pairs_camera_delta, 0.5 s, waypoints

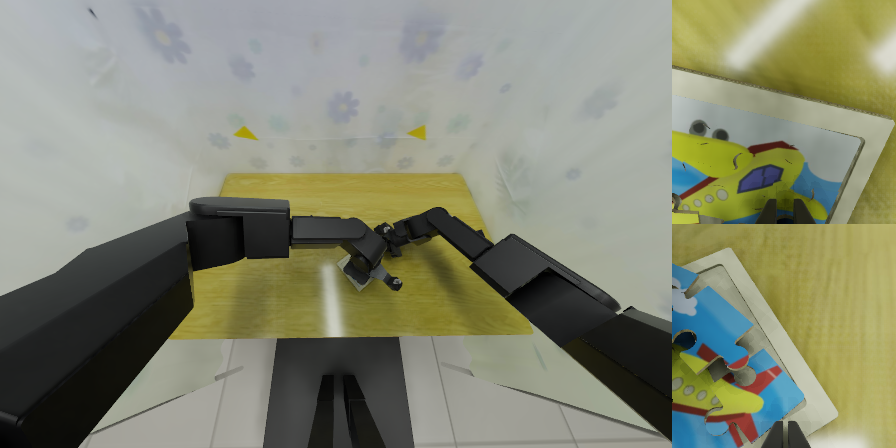R 108 82 622, -78 40 49, -14 -87 48, 2. L 72 143 568, -1 49 87, -61 69 -39, 6. Base. Camera 596, 1 -49 -87

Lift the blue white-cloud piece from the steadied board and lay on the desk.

R: position x=+13 y=+25 z=+12 rotation rx=-2.3 ry=+2.7 rz=-1.7 grip=+1 | L: position x=-2 y=-5 z=-2 rotation rx=+0.3 ry=+0.1 rz=+0.2 grip=-3 | base forward=+0 left=+0 turn_left=+0.0
